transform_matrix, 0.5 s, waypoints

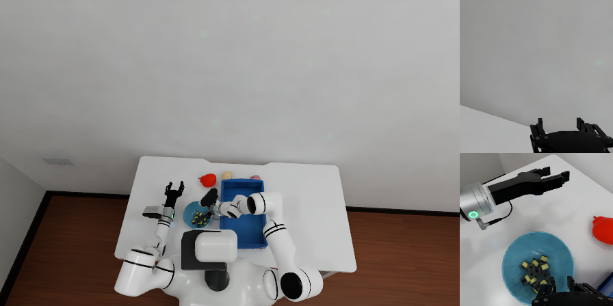R 362 100 110, 24 43 -87, 85 -52 -2, 25. L 473 277 153, 100 -7 -6, -4 -93 36, 62. Camera -112 -36 1417, 53 4 -84, 8 -100 1
right matrix: 0.462 0.853 0.241 0.362 0.740 -0.521 0.425 0.100 0.489 -0.018 -0.872 0.110; gripper: 0.025
left matrix: 0.081 -0.039 0.996 0.473 0.360 -0.931 -0.066 0.277 0.929 0.364 -0.061 0.153; gripper: 0.062

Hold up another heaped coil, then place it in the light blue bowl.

right matrix: 0.620 0.738 0.267 0.371 0.662 -0.675 0.327 0.029 0.421 -0.026 -0.907 0.125; gripper: 0.026
